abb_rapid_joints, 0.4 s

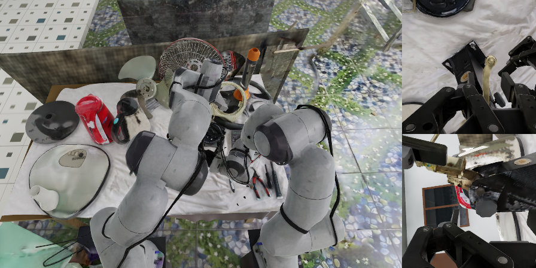R joints 7 28 16 -147 142 98 96, 451 84 134, 53 85 3, -12 11 -99, 85. L joints -61 34 40 -92 -13 100 -118, 526 23 179, -23 26 -94, -97 -17 19, 38. Camera -119 34 1142, 53 -3 -85, -7 -100 -1
T_ROB_R: MoveAbsJ [6.6,27.9,15.7,-147.1,142.1,98.0,95.7], vmax, fine, tool0;
T_ROB_R: g_MoveTo 85.5;
T_ROB_L: MoveAbsJ [-61.1,34.5,40.2,-92.4,-13.2,99.7,-117.8], vmax, fine, tool0;
T_ROB_L: g_MoveTo 38.4;

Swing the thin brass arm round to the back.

T_ROB_R: MoveAbsJ [3.4,24.9,11.6,-155.3,135.8,91.5,94.4], vmax, fine, tool0;
T_ROB_R: g_MoveTo 88.3;
T_ROB_L: MoveAbsJ [-60.0,32.1,40.7,-85.3,-11.4,91.6,-116.9], vmax, fine, tool0;
T_ROB_L: g_MoveTo 63.7;
